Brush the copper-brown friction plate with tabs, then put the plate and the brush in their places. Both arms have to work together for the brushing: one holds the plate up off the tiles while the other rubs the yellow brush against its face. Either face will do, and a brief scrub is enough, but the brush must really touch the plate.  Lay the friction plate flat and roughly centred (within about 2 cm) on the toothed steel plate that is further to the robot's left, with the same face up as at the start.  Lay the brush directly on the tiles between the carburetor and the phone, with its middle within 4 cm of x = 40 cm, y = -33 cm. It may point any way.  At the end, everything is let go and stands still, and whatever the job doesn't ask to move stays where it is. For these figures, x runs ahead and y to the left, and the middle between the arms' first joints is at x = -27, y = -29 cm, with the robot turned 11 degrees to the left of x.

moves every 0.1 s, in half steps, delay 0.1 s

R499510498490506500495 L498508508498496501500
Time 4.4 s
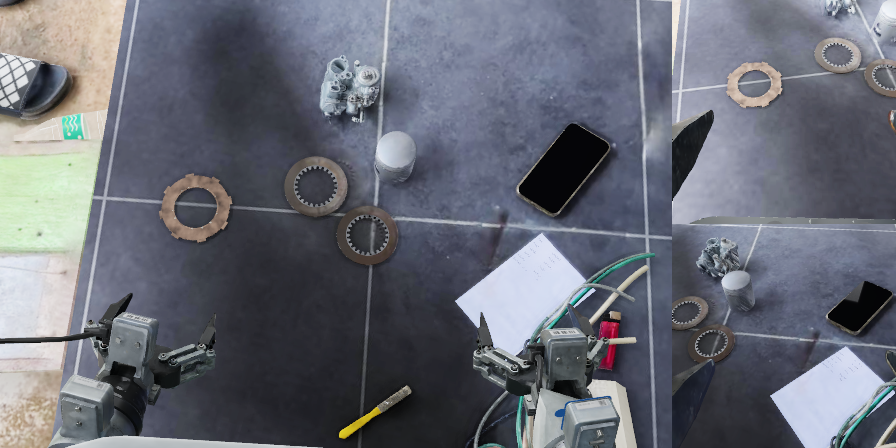C573 R554737301494557582600497509101e569664155 L452739303520559578597498477102e417664163

R495518497480512499495 L494518517496490501495
R487516501473516500490 L491528529492484500487
R487518501471518499492e488548538 L490536533489482501489e502548542
R485520502471518501488e492554549 L490534539489480501485e496550550
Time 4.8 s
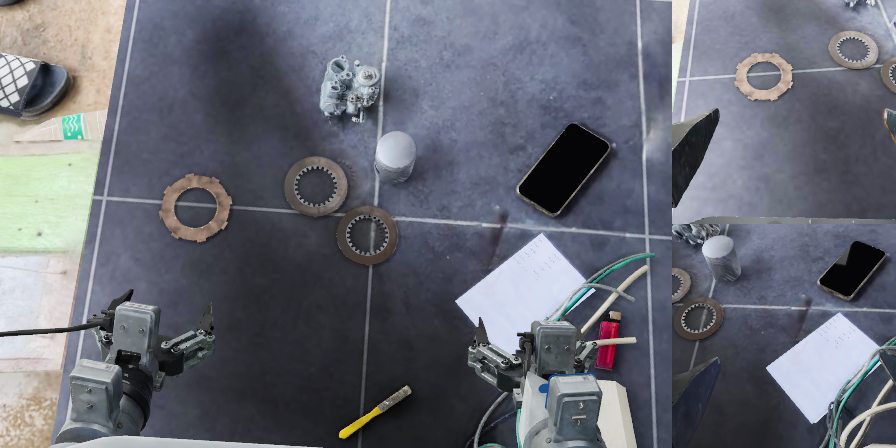C573 R554743298502570571600497500093e567669158 L450743307513563576599498485093e420668165

R482522500468516502492 L492538539487482503490
R479522501470520505488 L492538539487480501486
R485530492465518500492e644538643 L490538541488480499491e520550554
R480536489462518503488e578542633 L488540538488480499487e507548562
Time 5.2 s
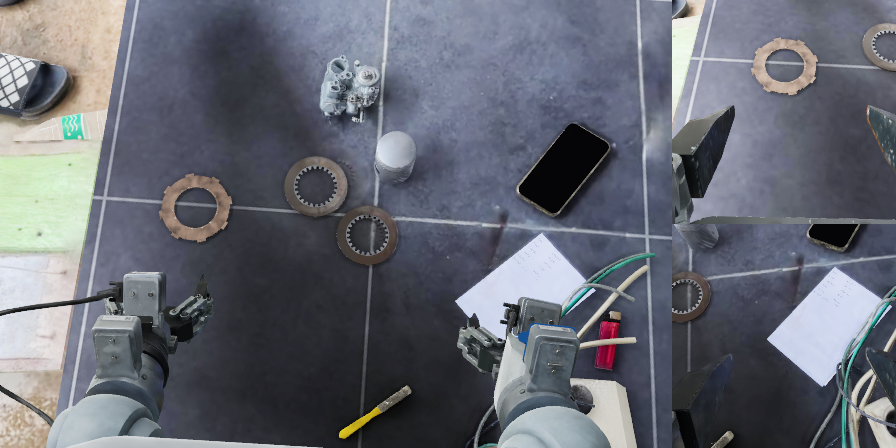C573 R550749297509586550599499484078e580679176 L447752315500571570600498502075e425680176

R482534491466518504492e523546607 L487540542489480501491
R480532497472520505488 L492542539488480499488
R477534492471522507492 L490542539488480497492e525540564
R474536489473524510488e463536557 L484540541488478499489e512536569
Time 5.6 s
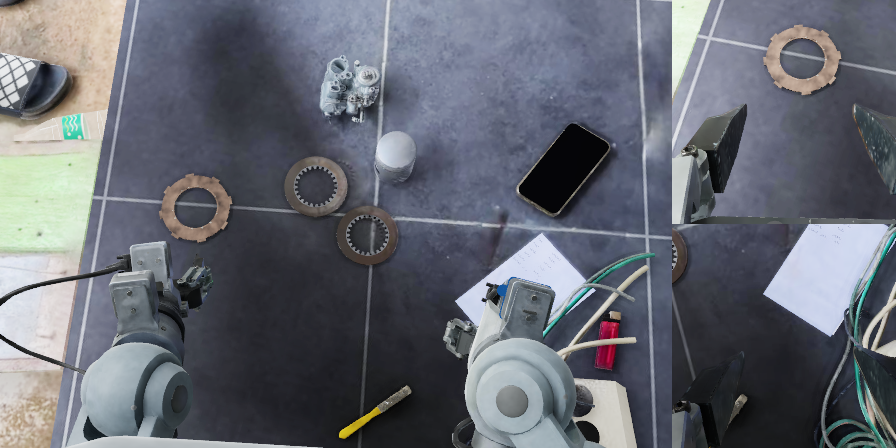C573 R545756293510596526595498470065e584687194 L445760323490577563598498517062e432689188

R476538490475526510491e472528555 L486540540488480499493
R466542481475526510487 L492540541488480497490
R458544477477528511491 L485542537486478497493e523528572
R465542477483524504488e554488583 L485538535488480497491e505522569
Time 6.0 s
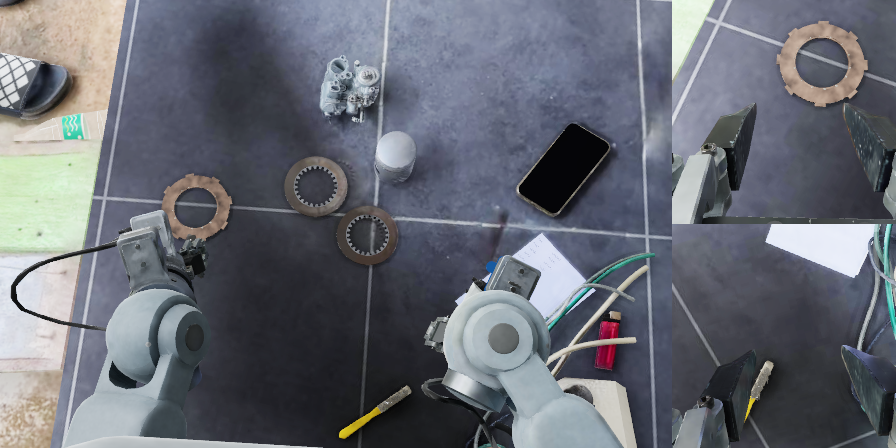C573 R537764289504600507587500451051e583690206 L442768330483583553595498533051e437695201

R457542475488522505492e498506534 L486530534492486500494
R454538470490520506495 L494528525492488498500
R452534470493520502493 L492528523493486496494
R447534464498520501494 L490526522493486496495e485508552
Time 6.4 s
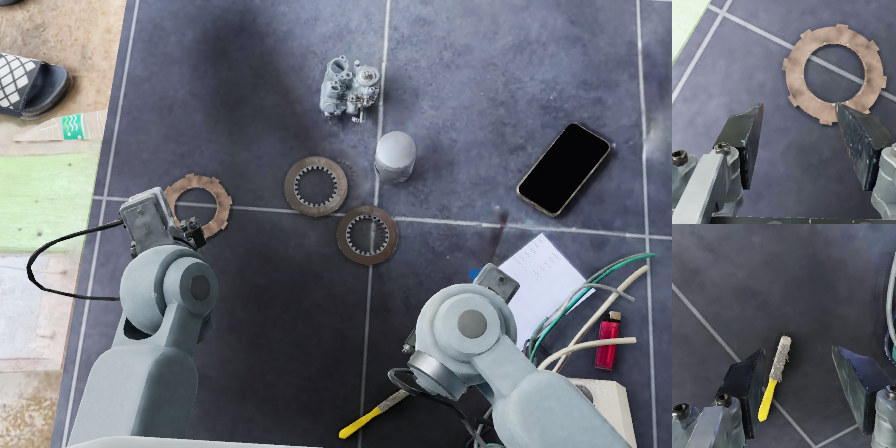C573 R529772284502600501578499438042e585691213 L440773336479586547591499542044e439698212

R440536458498520501500e470512488 L490526522490486498500e472506557
R460526470498514501500e490504500 L489516518494494500500
R463524476500512500495 L498518518496494499500
R458524477500516500495 L492524517494490499500
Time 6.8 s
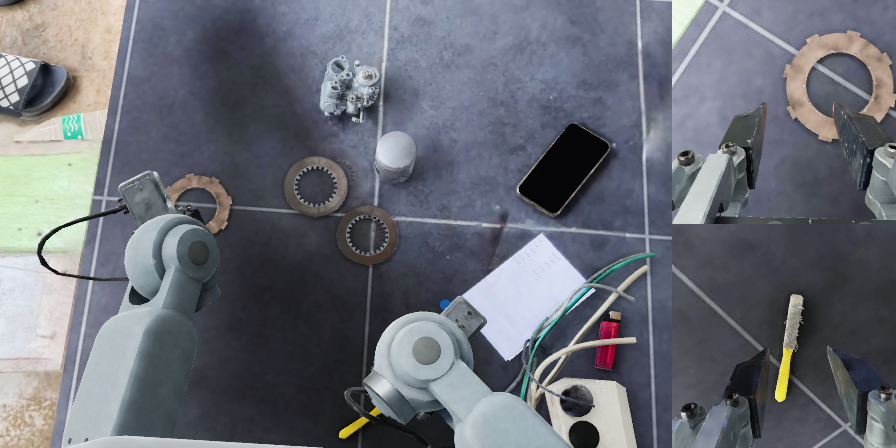C573 R520777279501600501570500428037e579693211 L439777340477588542588500548041e437699221

R449526465498516501500 L493520519495488497500e476500546
R462524472500512500500 L492516517495490497500e461498542
R478516482500506500500e499502506 L489510510
R481512485498506500500e505500514 L498508508498498500493
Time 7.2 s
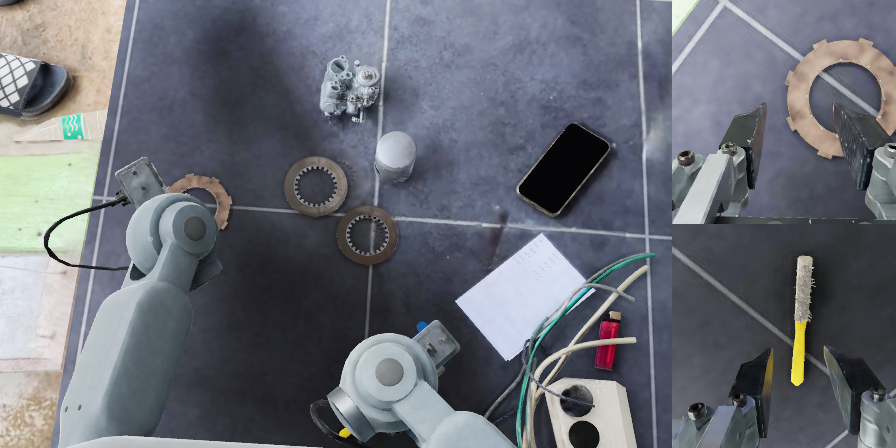C573 R511781273500600500563500422033e574695209 L437780343477590537584499554041e433699228

R485512492500506500500 L497510505498496500493e474496522
R482510491500506500500 L496508507498494500495e464494528
R486510490 L494506509
R486508488500504500500e503500511 L499506506498498500500
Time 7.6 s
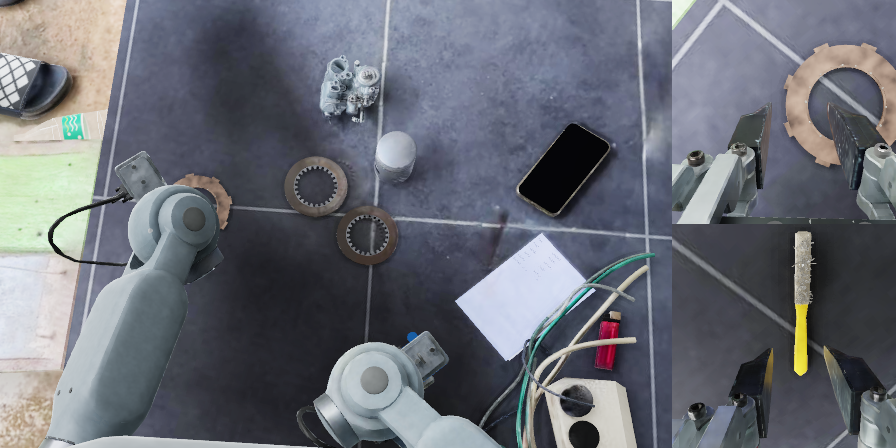C573 R508783272501600500560499420033e573695211 L437782344476590536583500556035e429698232

R488508489500506500500e511498515 L497506503e472494522
R491508496 L497506505e463492526
R489508495500502500500 L492504506498500501500
R493506496 L500504502
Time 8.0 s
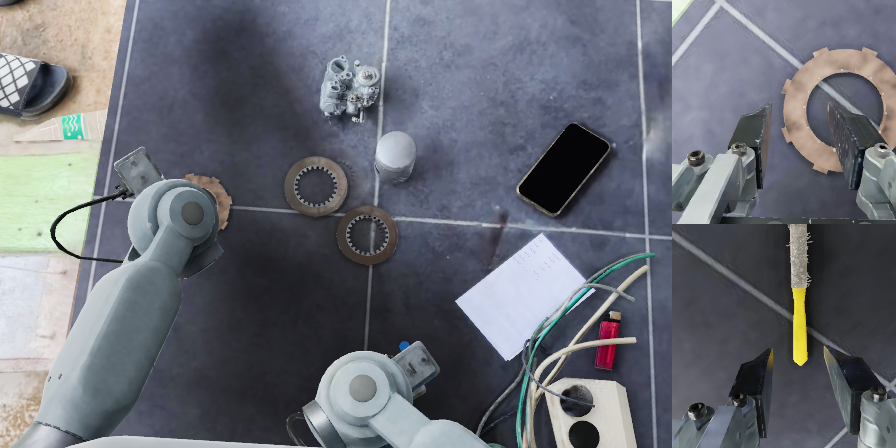C573 R507784270501600500557499418033e574695212 L437783345477591534582499557035e425698235

R496502499 Le480494514
Re508498510 Le481494510
Re510498511 L496500501
hold
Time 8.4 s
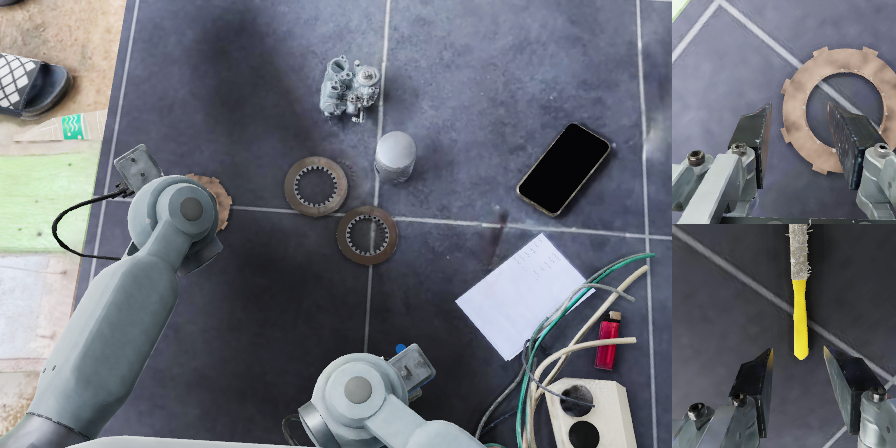C573 R506785270501600499557499418033e573695212 L437783346476591534582500557035e423697237

hold
hold
hold
hold
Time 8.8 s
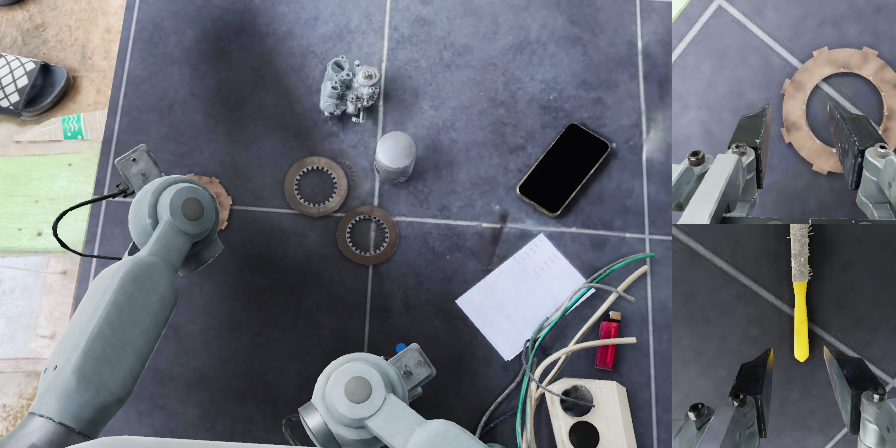C573 R506785270501600500557499418033e574695213 L437783345477591534582500557035e423697237

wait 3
R501518496500504500500 L498518500
R502532492 L498534500
R501526488 L497530495
R500522492 L501524496e484494515
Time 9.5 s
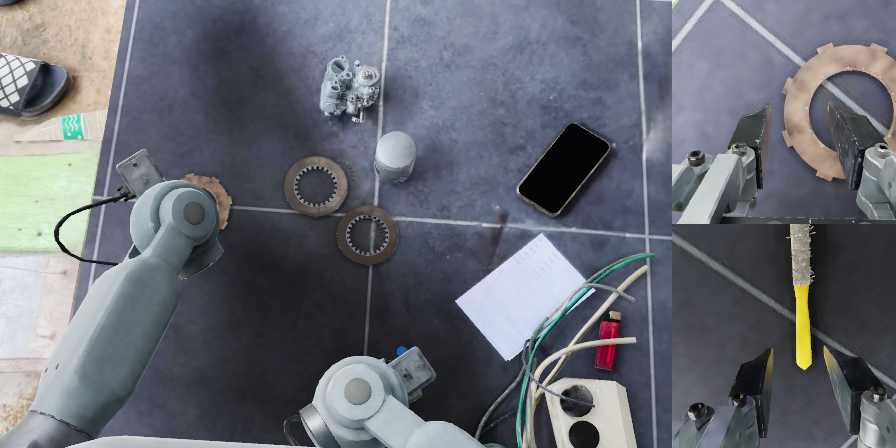C573 R506788270501600500556500417033e574695213 L436787345476591534582500558035e423697238

R497522495500502500500e507500514 L502522500e482494516
R500524494e510498517 L498522501
R504520499 L500518500
R502516499 L502516500
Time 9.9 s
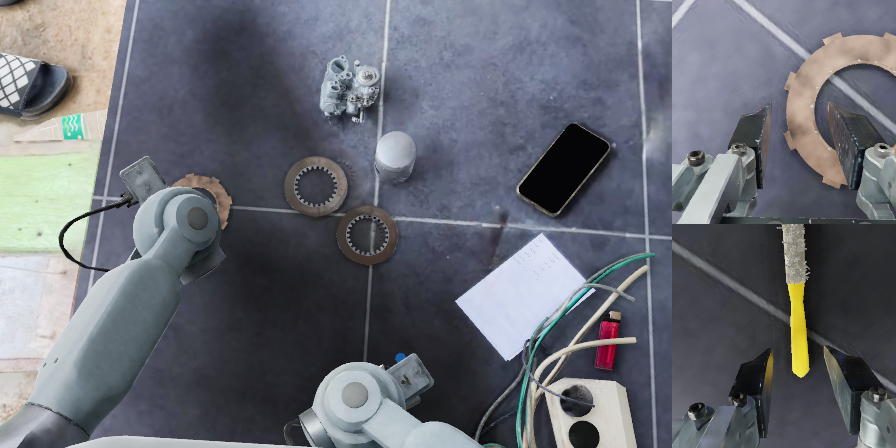C573 R506793269501600500555500416033e574695214 L436792345476591533582500558035e421696240

R500512498 L504510501
R499510498 L504510501e489496512
R496512499e506500516 L501512502e486494513
R496512499e508498518 L498510501
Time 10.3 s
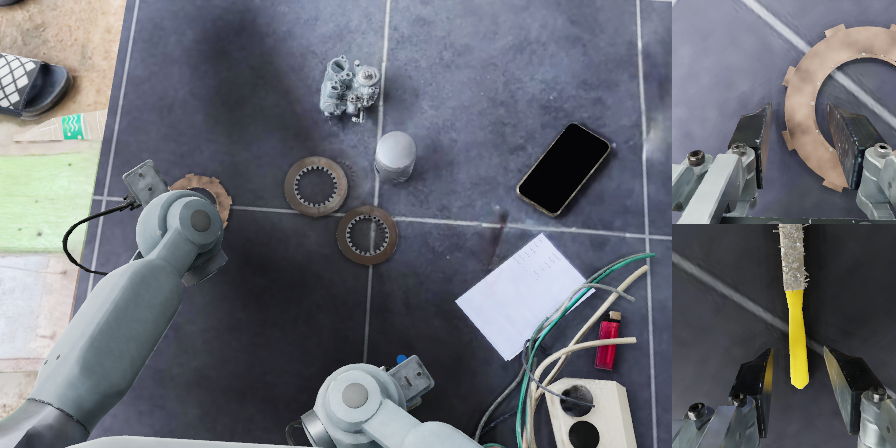C573 R506795269501600500555500416033e574695215 L436794345477591533582500558035e420696241

R503508503 L502506500
L502506499
L501506496
L501504494
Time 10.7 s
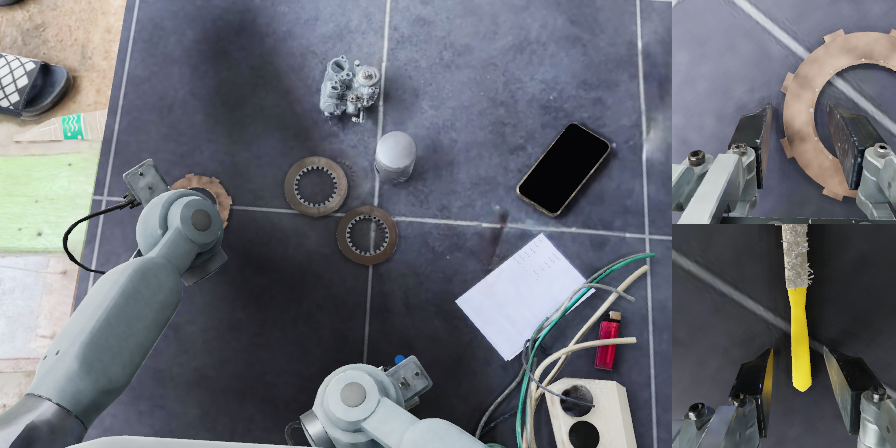C573 R506796269501600500555500416033e575695217 L436795346476591534582500558034e420695242

L501504494
L501506494
L501504494
L501504494
L501504494
L501504494
L501504494
L501504494
L501504494
L501504494
L501502494
R500502498500502500467 L501502494500500500466
R500502498500502500467 L501504494500500500466
R501500496498500500478 L499502496500500500478
R499498498498500500491 L499502496498500500483
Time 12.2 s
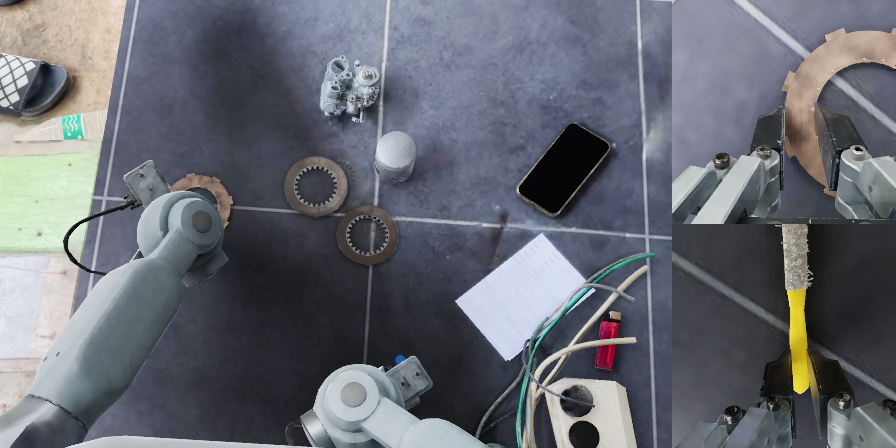C573 R506797269501600500555500416010e575695217 L436795345477591534582499558018e420695242

R499500498500500500490 L499502496498500500483
R498500501500500500490 L499502496500500500483
R499476504 L499492498
R499452506502498500490 L499482498
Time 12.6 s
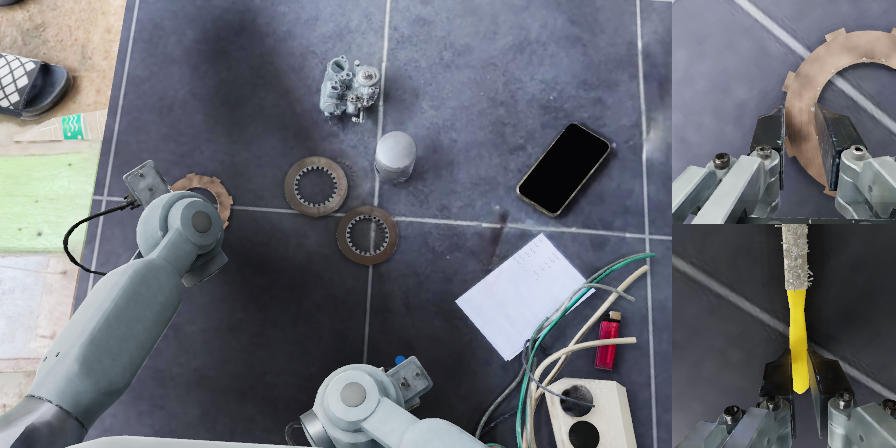C573 R507796268502600499555498416010e576695218 L436795345477591534582500557018e419695241

R494442525504482499490e524492535 L503462503
R491446537504468499490e523492557 L506444510502502500490
R494464550507462498490 L515434514503508503490e478494499
R497480547507462496490 L522432510505512503490e476492496
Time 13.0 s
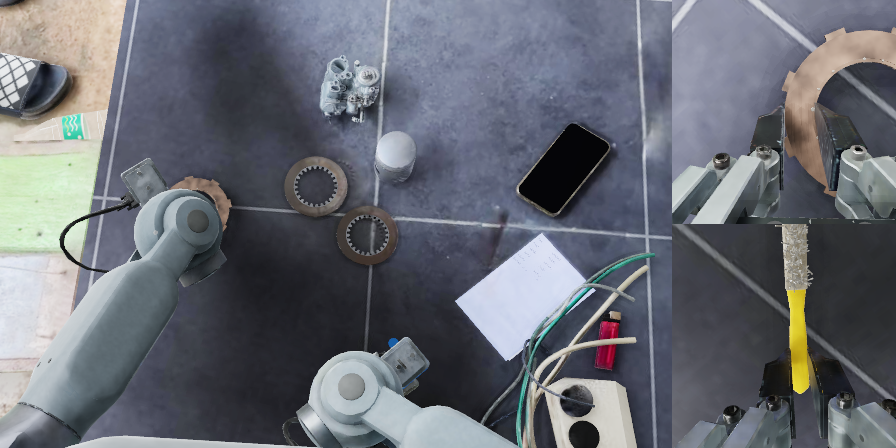C573 R506786274503600502569499427010e579694225 L436788343476591532583502556018e417695239

R497492545505462495490 L535434509507518506490
R498498543505462495490 L542438504507520506490
R498498543505462497490 L543446502507522506490
R496498542507460498490e510486552 L541450502509522506490
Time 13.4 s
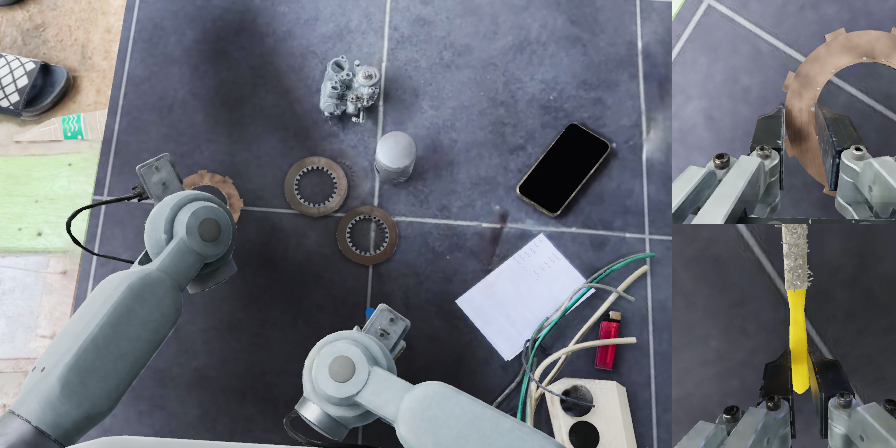C573 R505786282504600506586499449010e580692234 L443777342476589538590505544018e414694238

R499498545507462498490e512484552 L541456502509522506490
R500500543507462496490 L543460500507522506490
R499500545507462498490 L541464500507522506490
R500498543507462498490 L541468500509522506490
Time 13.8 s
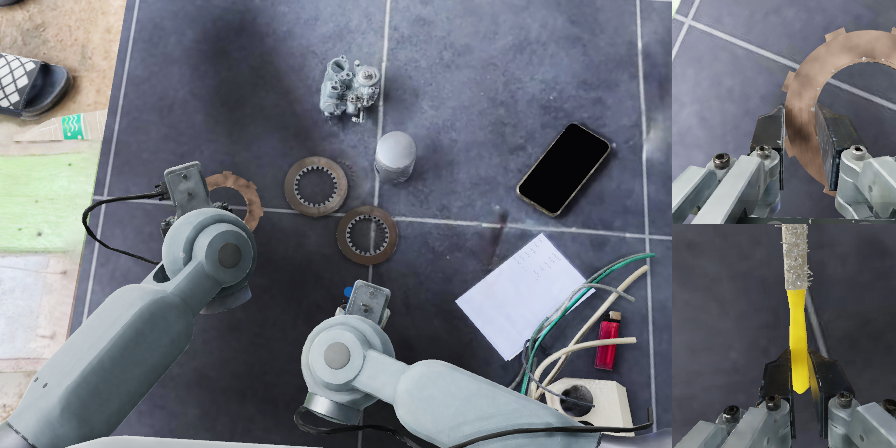C573 R504786290503599511597500475010e582690243 L451771340478587545595508530018e411693237

R503498546509462498490 L542472498509522506490e477490511
R500498543509462498490 L544474498507522504490e476488515
R502500544507462498490 L543472502509522504490
R499498545506462500490 L542474504511522505490
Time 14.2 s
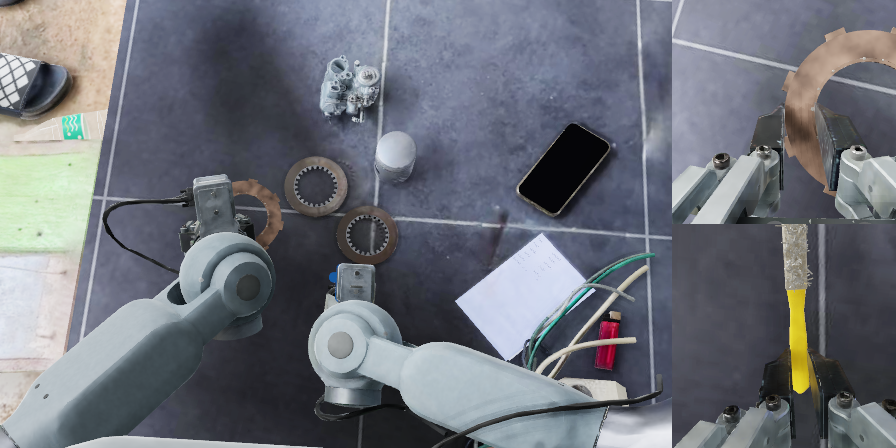C573 R504786298500599516600500502010e584686250 L458768338482584551598512516018e408692237

R501498546508462500490 L543478500509522504490
R502498544508462500490 L544480498509522504490
R500498541506462501490e519460558 L541480502510518502490e483488520
R502498544506462501490e517452566 L534484502508516500490e482488524
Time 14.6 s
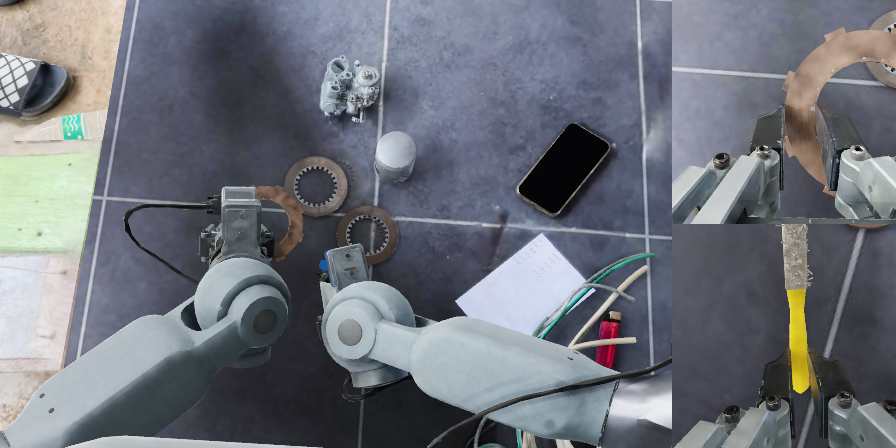C573 R503786306493598520596501529010e587681258 L466766336487581557599515502018e406691238

R502494550508464500490 L518484509506510500490
R499494545506468500490 L510486509
R498494534504476499490e501458554 L505486512
R497492530504488499490e497458555 L505486514
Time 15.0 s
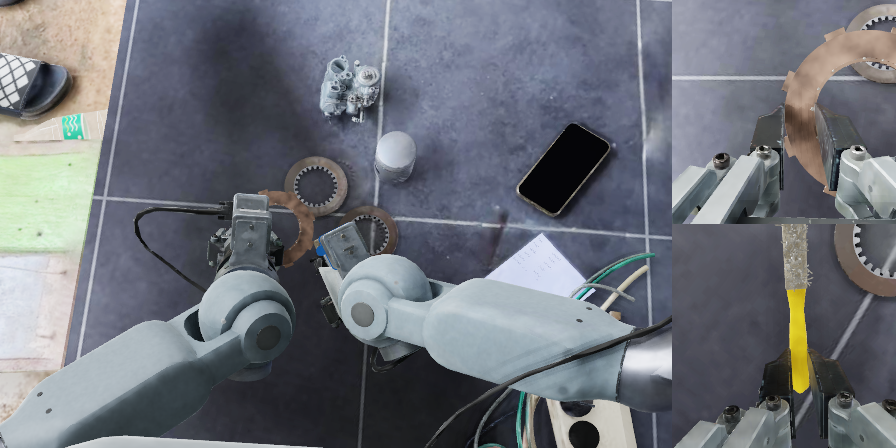C573 R502785313488597521588500548010e589674267 L468766335489580559599515498018e404689240

R494488525502492500490 L503488513e493492521
R491490518502494500490 L503488511e492492523
R494492517502494500490 L502490509
R490492514e489466543 L503496503
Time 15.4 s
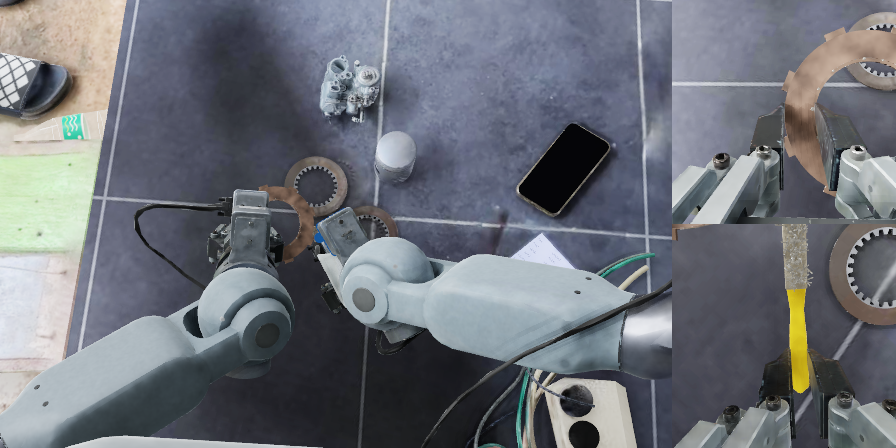C573 R501784317486597522585500553010e588668275 L469765337489579560599515498018e403688242

R494490517502496499490e487458550
R495488521502494499490
R497494512
R498496508
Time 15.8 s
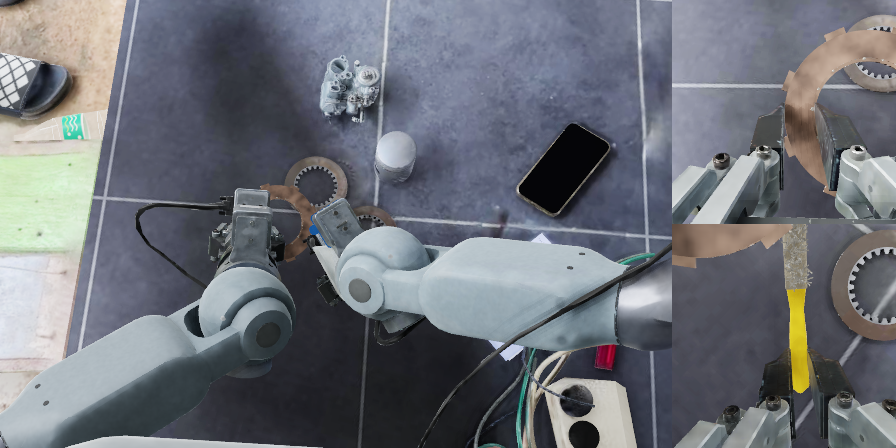C573 R500782320486597522584500555010e586663281 L469764337490579560599514498018e402688243

Re494486515 Le495496511
R496498501e494488515 Le497496512
R499498504
hold
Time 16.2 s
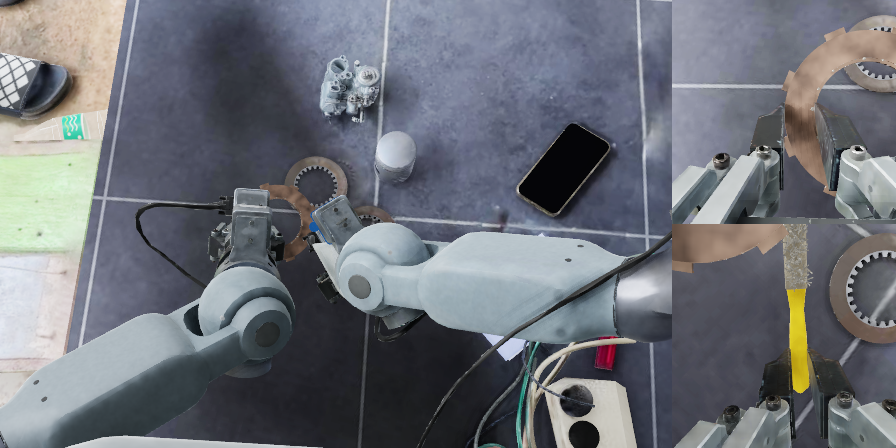C573 R500782320486597522583500555010e586662282 L469764337490579560599514498018e402688244

hold
hold
R504494491502498500505
R510488484
R500486498
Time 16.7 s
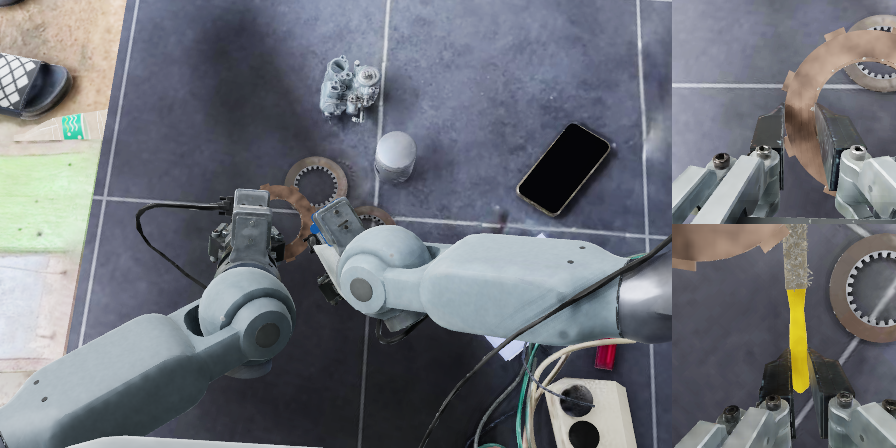C573 R501782319486596522583500556011e586662282 L469764337490579560599514498018e402688244

R485486519505500503500e487478526
R478486532507500504500e482476531
R486490534508498502500
R500498508505500503500
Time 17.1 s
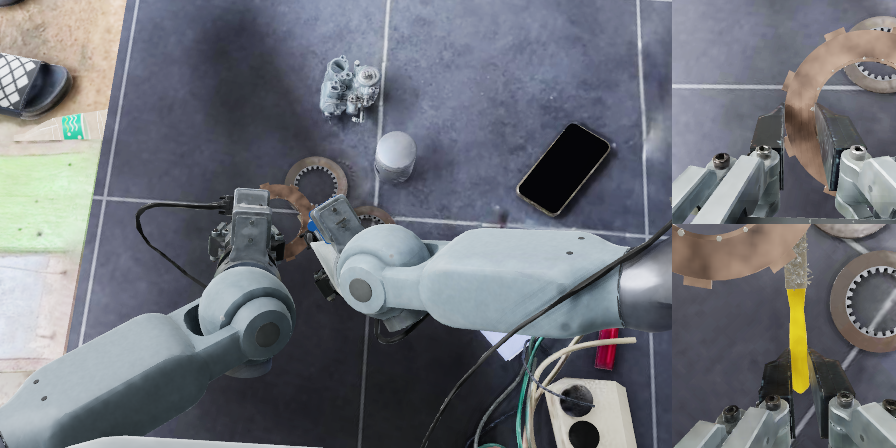C573 R498779322484595525583500556011e586659285 L469764337490579560599514498018e402688244

R515506483505500503500
R523512465505500503500
R519512457505500503500
R504504484505500503500
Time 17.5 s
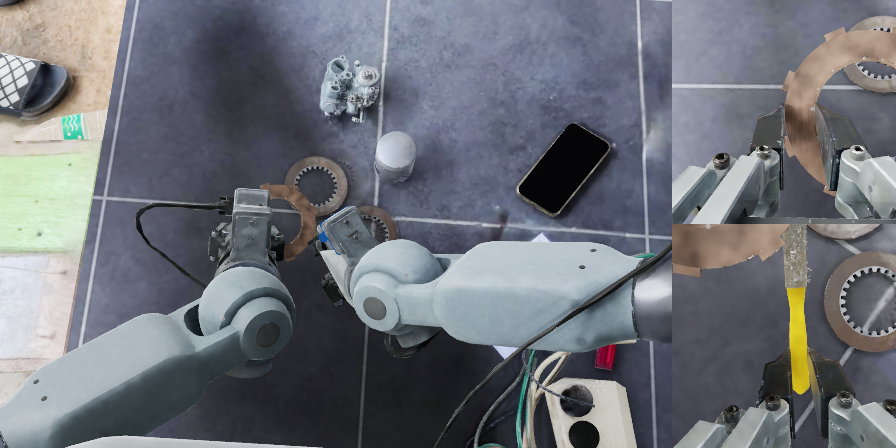C573 R502780319481593530583499555011e589659283 L469764337490579560599514498018e402688244

R485494513503498503500
R476488531505500505500
R478486540507500504500
R497496514507500504500
